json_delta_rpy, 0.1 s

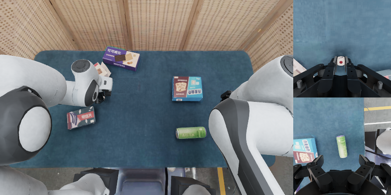R 321 -253 312, -3 -2 -100, -100 0 3, 85. L 465 279 27, 0 1 -100, -100 -8 0, 16. Camera 166 0 866, 36 3 -93, 10 -100 0

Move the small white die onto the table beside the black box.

{"left": {"grip": 0.00}}
